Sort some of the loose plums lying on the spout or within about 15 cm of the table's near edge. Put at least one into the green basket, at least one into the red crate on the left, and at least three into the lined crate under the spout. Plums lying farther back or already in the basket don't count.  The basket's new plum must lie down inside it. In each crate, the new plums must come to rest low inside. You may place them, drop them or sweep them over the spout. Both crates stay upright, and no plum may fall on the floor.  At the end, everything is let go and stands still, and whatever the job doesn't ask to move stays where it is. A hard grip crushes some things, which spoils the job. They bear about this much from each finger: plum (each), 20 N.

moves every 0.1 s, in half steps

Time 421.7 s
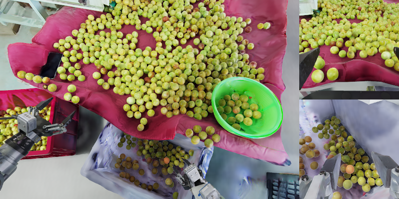C569 R529697251461574556583502555047e613610143 L426642301547530583587498451101e382650153

R500420502
R495394503
R491394498
R492436500
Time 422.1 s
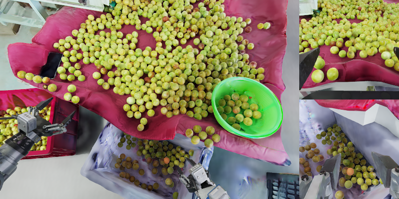C569 R530679251462573556584502555047e618594147 L426642301547530583587498451101e382650153

R492478500
R495498497
R495498497
R495498497
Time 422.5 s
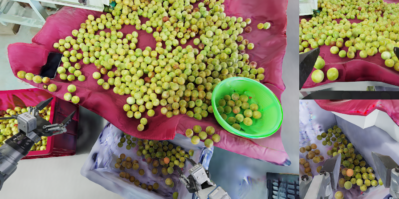C569 R530678251462573556583501555047e618592148 L426642301547530583587498451101e382649153

R495498497
hold
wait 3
L476508515496508509494
L451516530489516518494
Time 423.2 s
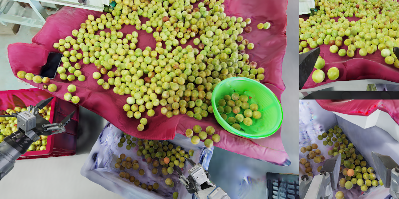C569 R529678251461573556583501556047e618592148 L425643302550534580585500447099e377647156

L452512528493510514495e414438539
L452512528493508514491e415422535
L444526527486516521493
L445518529489514518495
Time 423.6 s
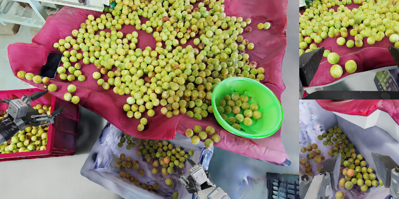C569 R529678251461573556583501556047e618592148 L415645308553545572579506439090e360632167

L441520532491512516491
L440524534487516519492e438406557
L441518534489512518494e447408551
L443520530489512518491
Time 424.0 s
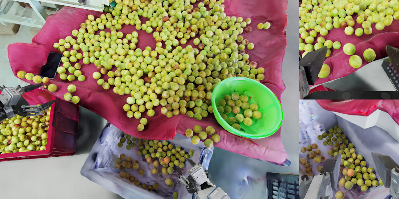C569 R529678251461573556583501556047e618592148 L406649313554557562570511430082e350617178

L439524532488516521492
L443516532491512518494
L441518532489510516491
L437522533487516519493e483428571
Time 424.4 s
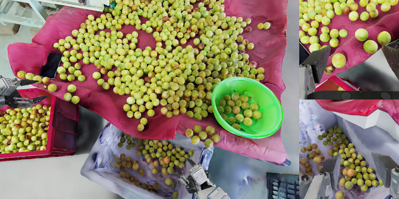C569 R529678251461573556583501556047e618592148 L396652319552568552560514421072e345605190

L445516531491512518495
L441520530489510518491
L439522532488516521492
L443516532489512518494
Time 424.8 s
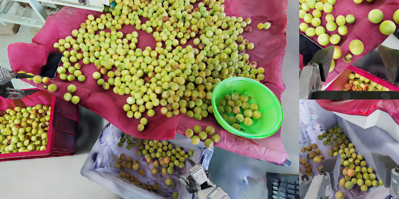C569 R529678251461573556583501556047e618592148 L385655326548578541548516414063e345592205

L442520528489512516491
L444522527489514516492
L445518529489510516494
L462514516494506511500
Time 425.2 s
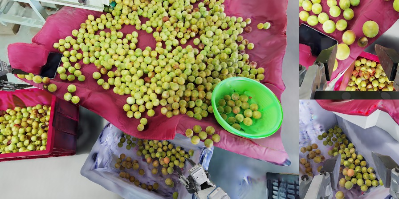C569 R529678251461573556583501556047e618592148 L376658331542585532539515409055e347583217

L470510512496504509493
L471512510494506509493
L474508515496506509495
L478508511495504507500
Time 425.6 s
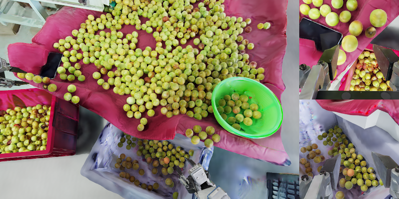C569 R529678251461573556583501556047e618592148 L371659333538588527534514407049e350579224

L481508506495504505500
L485506507497504505500
L485506507497502505500
L485506505497504505500
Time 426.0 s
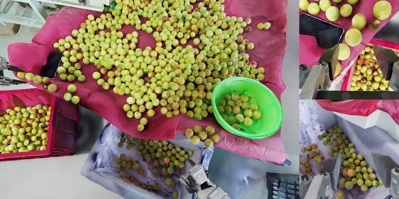C569 R529678251461573556583501556047e618592148 L368660335536590524531513406049e352577228

L487506507496504503500
L491504504
L494504501
hold
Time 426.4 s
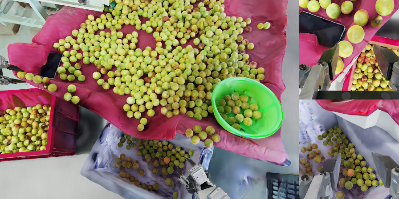C569 R529678251461573556583501556047e618592148 L367661335535591523529512405049e353576230

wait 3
L506510501505510503500
L511520502507520507500
L515532503507524507500
L518540507509524506500
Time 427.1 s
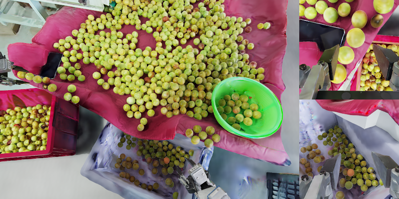C569 R529678251461573556583501556047e618592148 L369665337535591523516519403049e354577232

L518548509505516505500
L520554508500506502500
L518544509
L509536504
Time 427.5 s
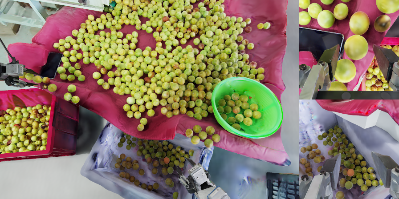C569 R529678251461573556583501556047e618592148 L373674339535591523511520403049e356578236

L505518503500500500495
L500506502500500500495
L495504497500500502490
L495504497500500502490
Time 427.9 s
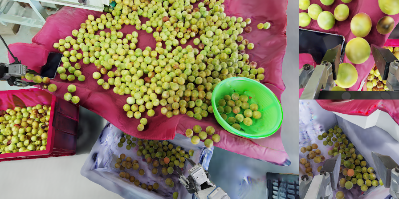C569 R529678251461573556583501556047e618592148 L374675339535591523510521403041e356578236

L497504496498500500490
L495504497498500500490
L496504499500500502490
L498502498500500502490
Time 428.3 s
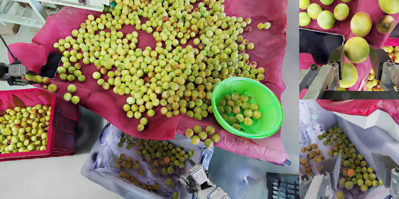C569 R529678251461573556583501556047e618592148 L373675339535591523510521403033e357578236

L499502496498500500490
L499502496498500500495
L500502498500500500495
L500464498500500500495
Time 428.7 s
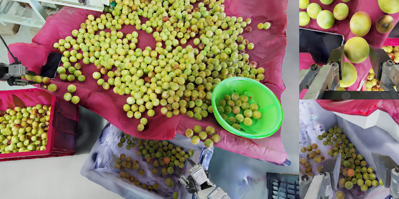C569 R529678251461573556583501556047e618592148 L373675338535591522510520403033e356578236

L500426498500500500505
L506434511
L511466514
L507492505
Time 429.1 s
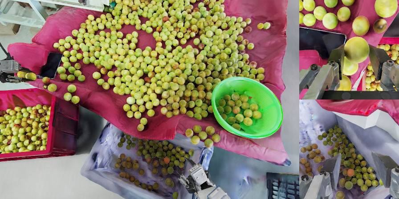C569 R529678251461573556583501556047e618592148 L372667338535591523510520403033e355576234

L505492505
L505492505
L505492505
L505494503
L502496502
hold
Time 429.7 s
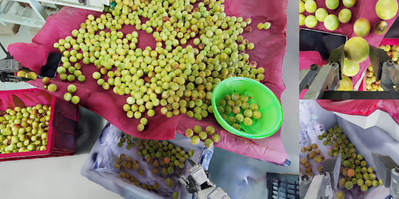C569 R529678251461573556583501556047e618592148 L373666339535591523510521403033e355577233

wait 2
L489510476
L478522449
L476526452
L483528454
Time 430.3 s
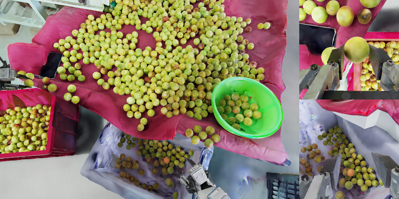C569 R529678251461573556583501556047e618592148 L369670331535591523510521403033e351579226

L480532451
L478536449
L483538454
L483544454
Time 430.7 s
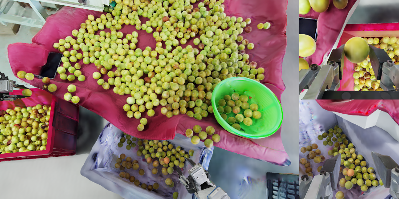C569 R529678251461573556583501556047e618592148 L365677322535591523510521403033e347584218

L483546454
L486550458
L486556460
L484556460
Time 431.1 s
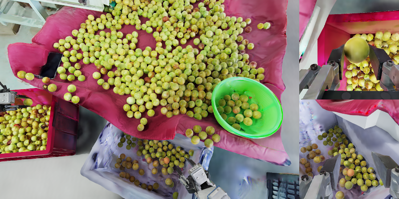C569 R529678251461573556583501556047e618592148 L362686314535591524510521403033e346587212

L485554464
L488550470
L488550468
L489540474
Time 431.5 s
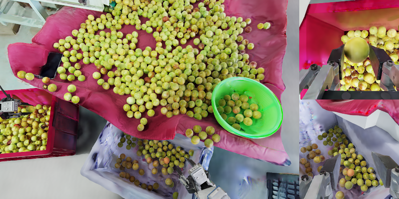C569 R529678251461573556583501556047e618592148 L360695309535591523510521403033e345588210

L493524483
L493518487
L491520487
L491522485
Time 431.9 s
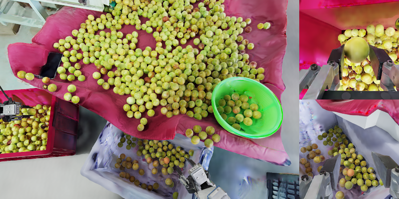C569 R529678251461573556583501556047e618592148 L359698307535591523510521403033e345588210

L491520485
L494518489
L494512491
L494512491498500500515
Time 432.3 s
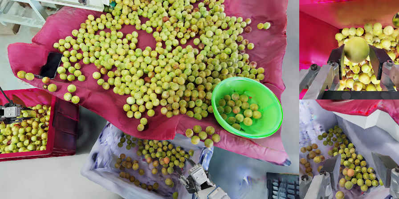C569 R529678251461573556583501556047e618592148 L358701306535591523510521403034e345588210

L494514491500500500515
L492514491500500502512
L494510491
L496506493
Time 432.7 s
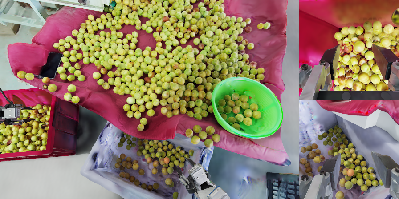C569 R529678251461573556583501556047e618592148 L358702305535591524510521403047e345588210

L497504495
L497504496
L497504496
L497504496
L500504498
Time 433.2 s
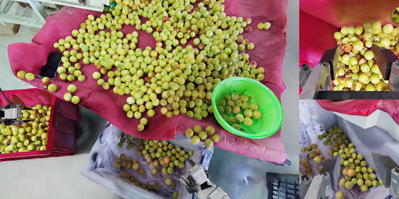C569 R529678251461573556583501556047e618592148 L358702305535591523510521403047e345588210

L500502498
hold
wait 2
L495458497
L491416494
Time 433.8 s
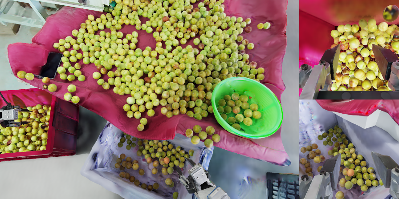C569 R529678251461573556583501556047e618592148 L356698302534592521510519402047e345590206

L493388507
L496384509
L500430508
L502474512
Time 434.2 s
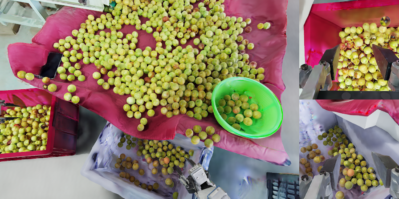C569 R529678251461573556583501556047e618592148 L355682303535591523510521403047e344595198

hold
hold
hold
hold
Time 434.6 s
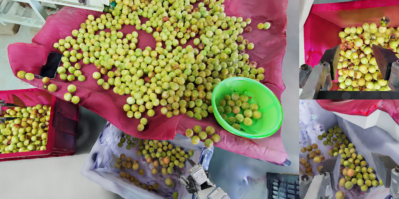C569 R529678251461573556583501556047e618592148 L355682302535591523510521403047e344595198

hold
hold
hold
hold
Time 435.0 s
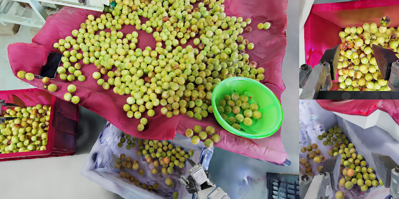C569 R529678251461573556583501556047e618592148 L355682303535591523510521403047e344595198

hold
hold
hold
hold
